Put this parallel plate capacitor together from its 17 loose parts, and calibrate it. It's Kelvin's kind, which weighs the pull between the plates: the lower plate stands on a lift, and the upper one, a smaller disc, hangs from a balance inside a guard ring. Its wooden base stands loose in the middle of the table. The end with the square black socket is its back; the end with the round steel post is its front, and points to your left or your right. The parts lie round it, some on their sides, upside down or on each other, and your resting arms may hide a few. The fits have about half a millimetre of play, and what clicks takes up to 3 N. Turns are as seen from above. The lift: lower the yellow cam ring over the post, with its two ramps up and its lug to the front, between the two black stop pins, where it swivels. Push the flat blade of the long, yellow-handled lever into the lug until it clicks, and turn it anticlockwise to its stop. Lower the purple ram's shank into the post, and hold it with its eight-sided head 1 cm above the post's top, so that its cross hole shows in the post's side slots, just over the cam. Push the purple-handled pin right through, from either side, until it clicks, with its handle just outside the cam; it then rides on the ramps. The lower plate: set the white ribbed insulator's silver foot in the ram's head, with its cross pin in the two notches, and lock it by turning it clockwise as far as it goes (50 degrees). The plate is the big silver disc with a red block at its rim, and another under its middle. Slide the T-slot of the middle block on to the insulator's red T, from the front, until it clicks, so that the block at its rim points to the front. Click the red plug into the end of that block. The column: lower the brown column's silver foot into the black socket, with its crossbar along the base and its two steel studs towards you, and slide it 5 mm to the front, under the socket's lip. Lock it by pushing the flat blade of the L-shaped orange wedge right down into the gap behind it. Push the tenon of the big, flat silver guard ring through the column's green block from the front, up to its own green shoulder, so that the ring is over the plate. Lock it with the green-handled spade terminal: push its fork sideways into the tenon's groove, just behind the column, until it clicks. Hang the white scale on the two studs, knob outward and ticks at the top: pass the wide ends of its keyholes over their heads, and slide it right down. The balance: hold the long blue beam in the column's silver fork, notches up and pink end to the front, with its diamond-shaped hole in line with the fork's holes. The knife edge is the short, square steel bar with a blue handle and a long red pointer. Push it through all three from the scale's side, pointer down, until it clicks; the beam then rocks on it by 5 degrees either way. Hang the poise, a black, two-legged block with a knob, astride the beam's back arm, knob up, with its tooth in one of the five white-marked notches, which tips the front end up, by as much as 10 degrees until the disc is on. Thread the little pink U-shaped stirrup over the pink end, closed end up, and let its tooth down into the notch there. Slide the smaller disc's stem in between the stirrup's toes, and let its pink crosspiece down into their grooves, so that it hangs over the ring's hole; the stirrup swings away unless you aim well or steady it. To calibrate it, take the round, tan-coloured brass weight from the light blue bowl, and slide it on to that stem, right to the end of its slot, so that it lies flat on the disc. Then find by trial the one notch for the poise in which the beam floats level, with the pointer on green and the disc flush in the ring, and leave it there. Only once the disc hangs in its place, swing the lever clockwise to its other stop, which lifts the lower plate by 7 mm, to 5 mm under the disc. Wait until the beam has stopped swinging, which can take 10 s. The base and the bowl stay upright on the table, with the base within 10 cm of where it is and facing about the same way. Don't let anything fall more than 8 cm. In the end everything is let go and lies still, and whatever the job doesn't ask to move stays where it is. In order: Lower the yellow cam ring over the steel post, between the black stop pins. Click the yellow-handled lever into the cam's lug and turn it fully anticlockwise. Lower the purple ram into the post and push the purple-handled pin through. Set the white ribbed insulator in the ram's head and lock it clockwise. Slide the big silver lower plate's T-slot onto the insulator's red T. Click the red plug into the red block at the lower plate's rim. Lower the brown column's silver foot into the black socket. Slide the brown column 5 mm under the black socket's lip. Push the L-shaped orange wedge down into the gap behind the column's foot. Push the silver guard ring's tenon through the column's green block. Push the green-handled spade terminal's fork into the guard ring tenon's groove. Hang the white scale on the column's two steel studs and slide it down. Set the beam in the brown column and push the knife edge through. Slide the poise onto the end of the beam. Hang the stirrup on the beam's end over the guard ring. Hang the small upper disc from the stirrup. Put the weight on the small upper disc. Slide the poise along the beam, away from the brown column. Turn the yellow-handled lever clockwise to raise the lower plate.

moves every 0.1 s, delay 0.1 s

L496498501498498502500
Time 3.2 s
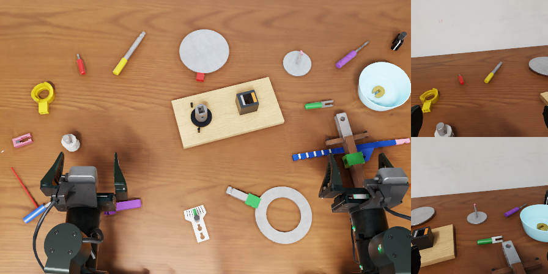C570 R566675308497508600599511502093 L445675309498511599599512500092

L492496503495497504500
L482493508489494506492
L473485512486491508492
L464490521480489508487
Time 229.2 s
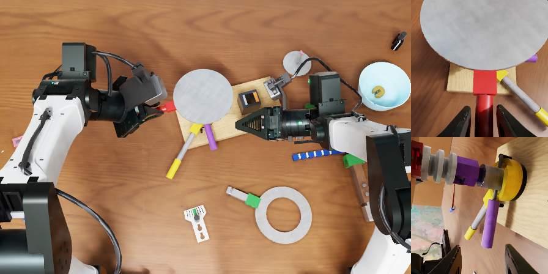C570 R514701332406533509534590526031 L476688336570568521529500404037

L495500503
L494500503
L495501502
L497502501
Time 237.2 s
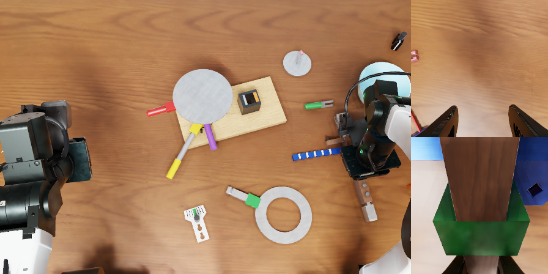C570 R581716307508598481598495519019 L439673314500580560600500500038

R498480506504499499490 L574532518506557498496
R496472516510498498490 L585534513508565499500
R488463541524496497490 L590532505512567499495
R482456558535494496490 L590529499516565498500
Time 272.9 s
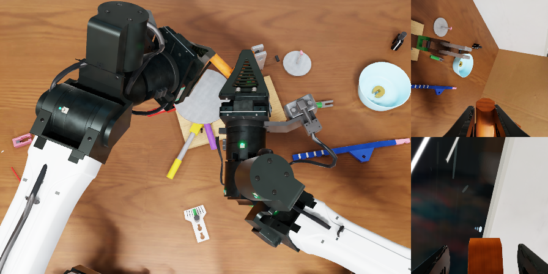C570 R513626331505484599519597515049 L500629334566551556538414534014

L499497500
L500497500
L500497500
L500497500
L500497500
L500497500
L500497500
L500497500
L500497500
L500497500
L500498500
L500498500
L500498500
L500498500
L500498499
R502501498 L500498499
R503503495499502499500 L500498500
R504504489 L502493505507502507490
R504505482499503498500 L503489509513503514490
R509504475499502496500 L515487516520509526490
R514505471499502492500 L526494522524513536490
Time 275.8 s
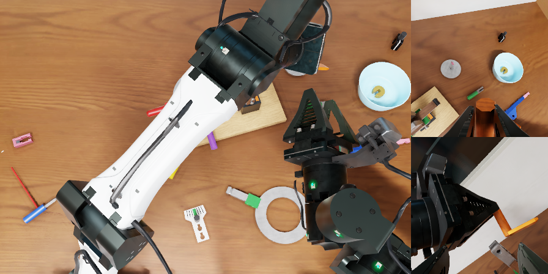C570 R544632316504504600579560494049 L544642346551567554582480447014

R552545494476497463500 L540578511517524540490
R551545493473497468500 L532580511516522541490
R551540491471497476500 L517577510514517540490
R551533490470498481500 L509573509513514538490
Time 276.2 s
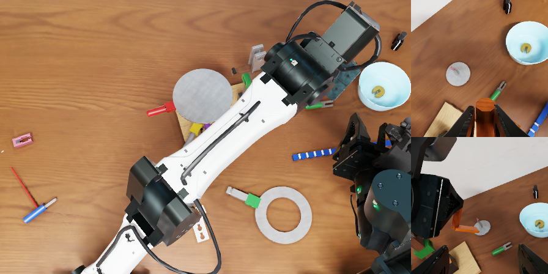C570 R571652312520540589594518470049 L558668349536575555565522427014

R550536490467499489500 L497560509511510535490
R551541492465500495500 L490550509510508532490
R548541492468501502500 L485539510508505528490
R543537492473501507500 L482533509507503526490
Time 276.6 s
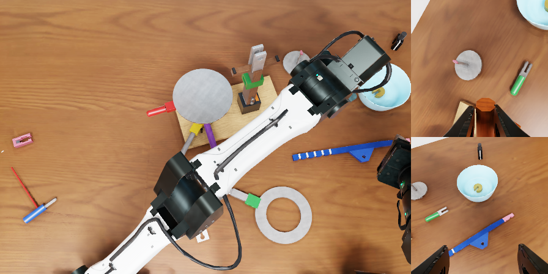C570 R591667307530572563590500457049 L556681351519578559549545425014

R532525494483502507500 L480529508507501525490
R524515495490502506500 L479527507506500525490
R511507497495501504500 L475523508506499525490
R504499500 L473521510506499524490
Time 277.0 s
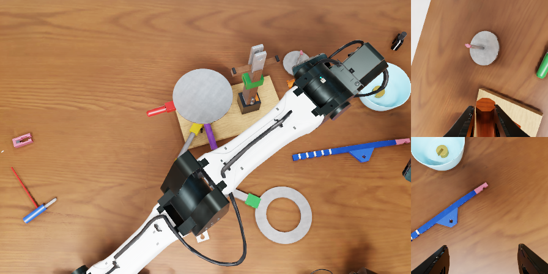C570 R599674305528582550588499453049 L550684354506577564539557428014

R500498501 L471518509505498523490
L469518508504498524490
L471519506502497522490
L474521505501497520490
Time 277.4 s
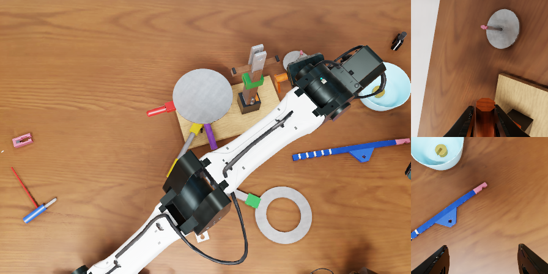C570 R599673305527582550589499454049 L544684355493573568528567431014

L480521505501498514490
L483519505502498510490
L481519500500498509490
L479508498500498507490
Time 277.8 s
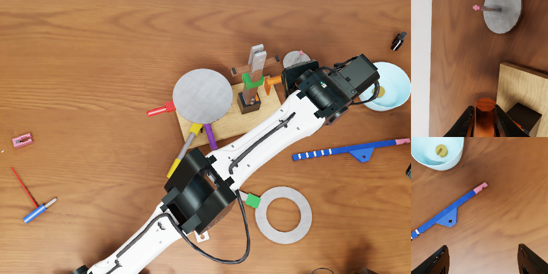C570 R599673305526582550589500454049 L541694355484573567520569430014

L482494500501498503490
L485488501502498502490
L487489502502498501490
L489493502502498502490
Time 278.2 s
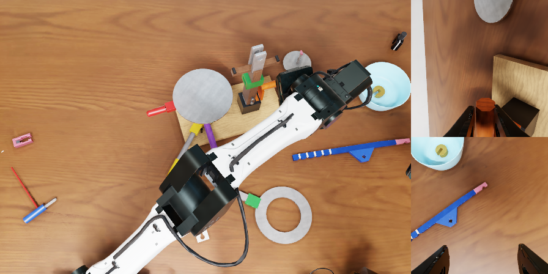C570 R599673305526582550589500454049 L539693355484572567520569431014

L489495501501498503490
L489495501501498503490
L489495501501498502490
L490496501501498502490
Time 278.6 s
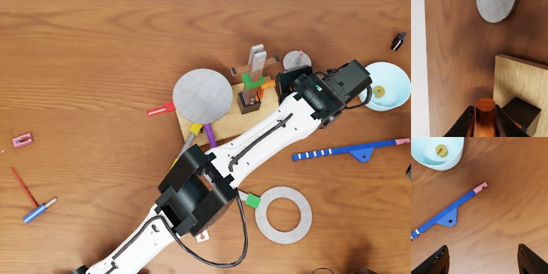C570 R599673305526582550589500454049 L538693355483572567520569431014

L494495501
L497497501
hold
hold
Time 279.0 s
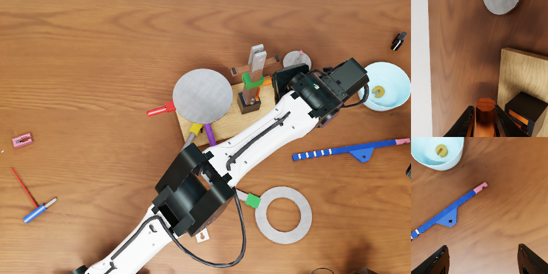C570 R599673305526582550589500454049 L536692356482571568520570432014

hold
hold
L500502498499500502490
L501503496499500503490
L503502497
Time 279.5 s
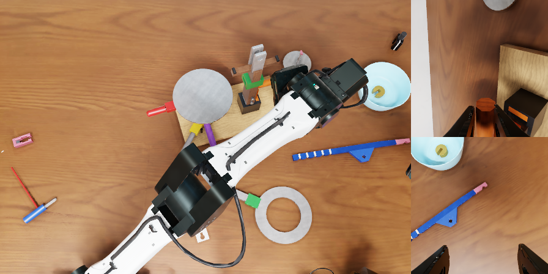C570 R599673305526582550589500454049 L535692355480572567518570431014

L505502499
L505503500
L505504500
L505503500
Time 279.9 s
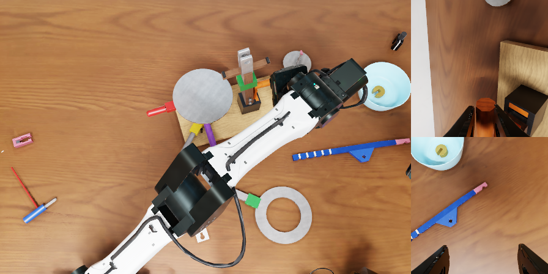C570 R599673305526582550589500454049 L535692355480571567518570431014

L505503500
L504503500
L503506500
L502509499
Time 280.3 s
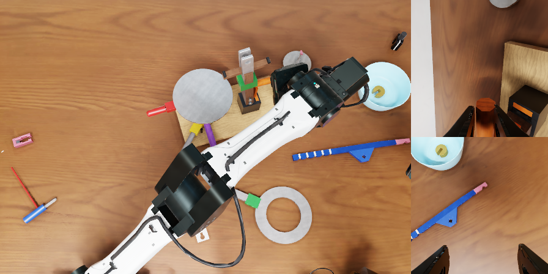C570 R599673305526582550589500454049 L535691355480570568518571432014

L503509499
L502509499
L502508499
L501506499
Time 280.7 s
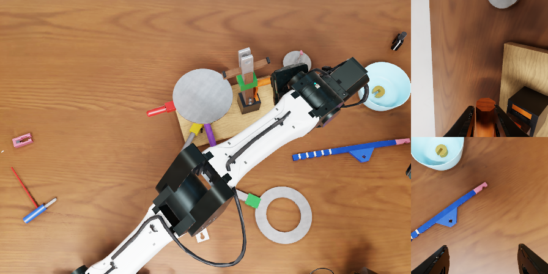C570 R599673305526582550589500454049 L535692355479571568519571432014

L501504499
L502502499
L501501499
hold
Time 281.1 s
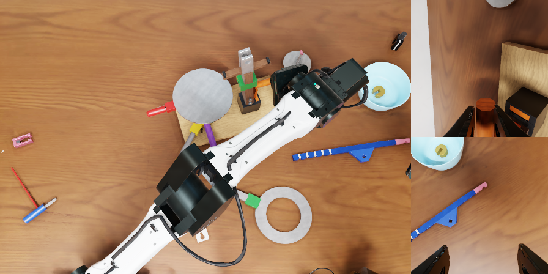C570 R599673305526582550589500454049 L535693355479571567518571432014

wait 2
L501501499
L502502499
L501503499
L500503499
L499504500
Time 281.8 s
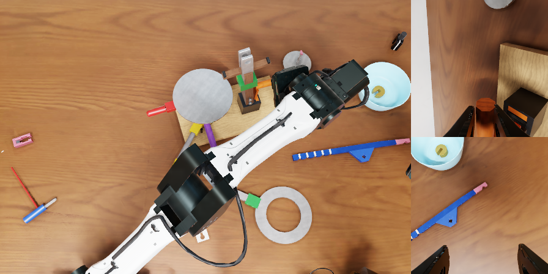C570 R599673305526582550589500454049 L536693355480571568519571432014

L498505499
L497505499
L497505498
L495505500
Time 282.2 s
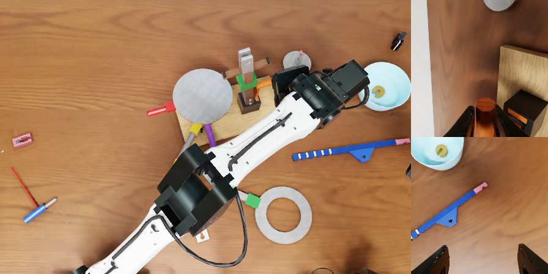C570 R599673305526582550589500454049 L536693355480571568518571432014

L493503502
L494499502
L495494502
L496492502
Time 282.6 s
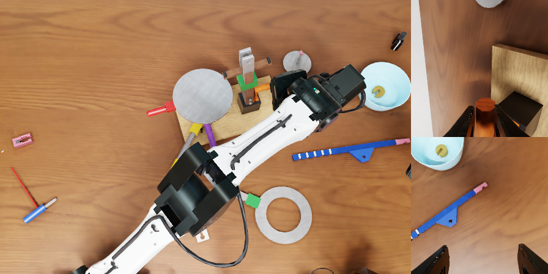C570 R599673305526582550589500454049 L536697355479571567518570431014

L497490502
L497490502
L497490502
L496491502
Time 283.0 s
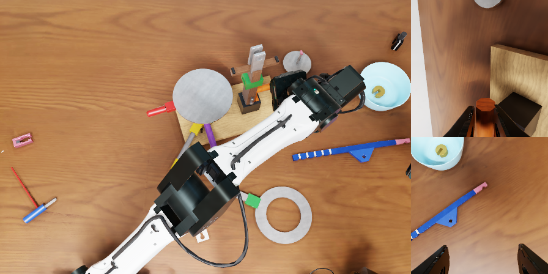C570 R599673305526582550589500454049 L536698355479571567518570431014

L496492502
L496492502
L497492502
L497491502
L497491502
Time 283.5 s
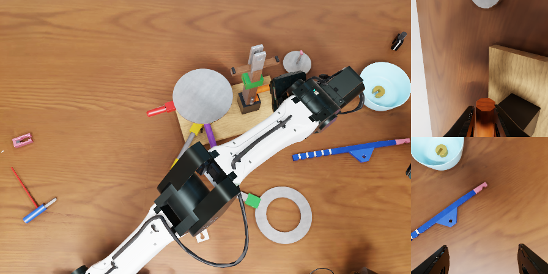C570 R599673305526582550589500454049 L536698355479571567518570431014

L496491502
L496491502
L497489501
L498488501
L498488501
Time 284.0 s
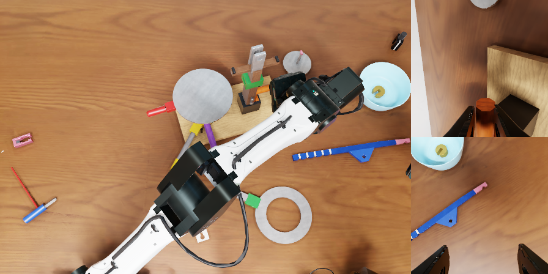C570 R599673305526582550589500454049 L536699355479571567518570431014

L498489501
L498493501
L498499501
L498502501
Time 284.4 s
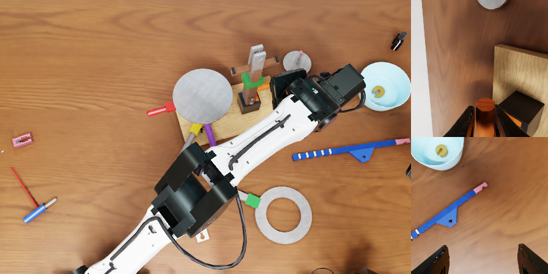C570 R599673305526582550589500454049 L536695355480571568518571432014

L499503501
L499502501
L499502501
L499502501
L499502501
L499502501
L499502501
L499502501
L500502501
L500502501500499499490
L500506501
L500511501
L500515501
L500516501
L500515501
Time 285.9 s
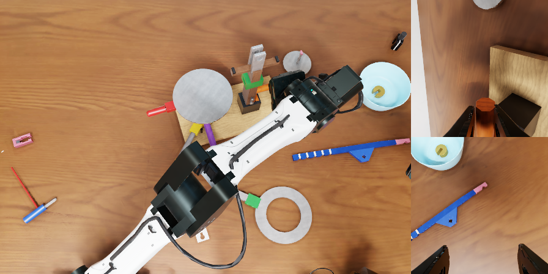C570 R599673305526582550589500454049 L535698355481572567518570431014

L500514501
L500513501
L500514501
L500515501
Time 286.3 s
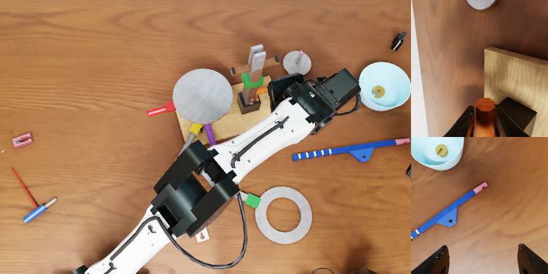C570 R599673305526582550589500454049 L535701355481572567518570431014

L500516501
L500514501
L500512501
L500511501
